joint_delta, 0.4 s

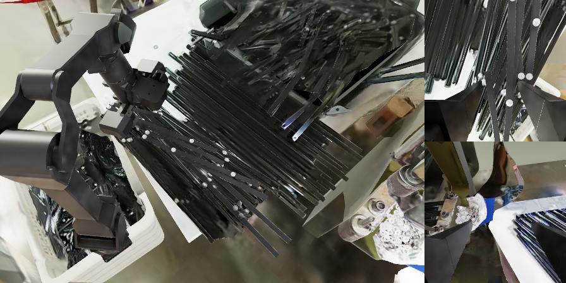R joints 0 70 73 -44 -1 -1, 353 -230 266, 75 2 -66, 2 -100 0, 86. L joints 47 94 68 -68 14 109, 211 396 82, 13 -22 -97, -87 -49 0, 53. Camera 96 6 725, 27 35 -90, 79 -61 0

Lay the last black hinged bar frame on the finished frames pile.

R500500500500500500501 L520478623358496520510
